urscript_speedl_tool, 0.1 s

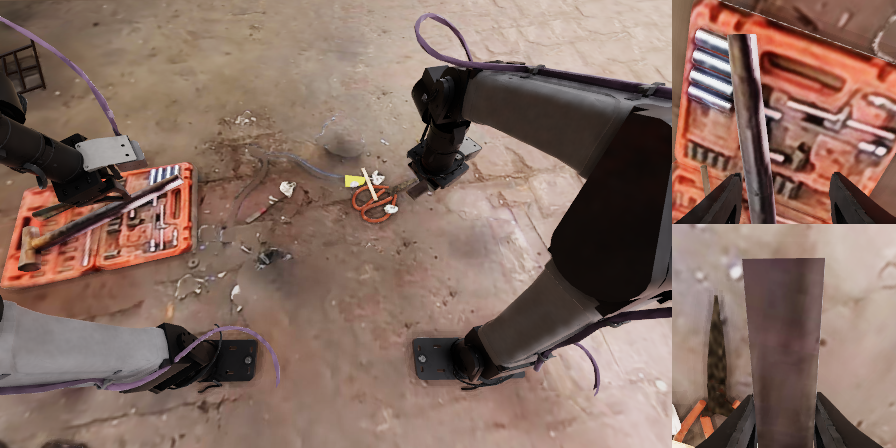R 209 474 295, 17 99 2, 56 -8 -82, 27. L -417 408 246, 2 98 19, 51 15 -85, 44. Camera 554, 0 92 38, 100 0 0

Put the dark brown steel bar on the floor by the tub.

speedl(in_tool([0.103, 0.071, -0.001, 0.02, 0.00, -0.13]), a=5) # right
rq_move(255) # right
speedl(in_tool([0.119, 0.061, -0.020, 0.00, 0.00, 0.00]), a=5) # left
rq_move(127) # left
